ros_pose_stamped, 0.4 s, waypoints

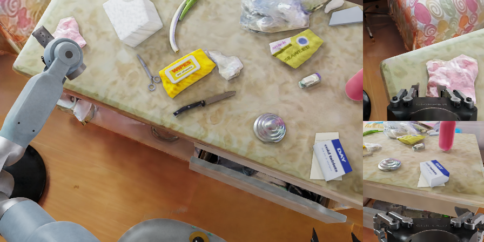R 296 -324 87, 79 23 -57, 27 -96 -1, 104. L 507 660 57, 28 54 -79, 91 -42 3, 36. Camera 130 56 1120, 28 11 -95, 37 -93 0
right_pose: {position: {x: 0.2962, y: -0.3243, z: 0.0873}, orientation: {x: -0.880, y: -0.116, z: -0.456, w: 0.068}}
right_gripper: {position: 0.1036}
left_pose: {position: {x: 0.5072, y: 0.6603, z: 0.0570}, orientation: {x: -0.793, y: -0.516, z: -0.279, w: 0.162}}
left_gripper: {position: 0.0359}

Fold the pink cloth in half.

left_pose: {position: {x: 0.5182, y: 0.6760, z: 0.0326}, orientation: {x: -0.790, y: -0.521, z: -0.280, w: 0.163}}
left_gripper: {position: 0.0353}
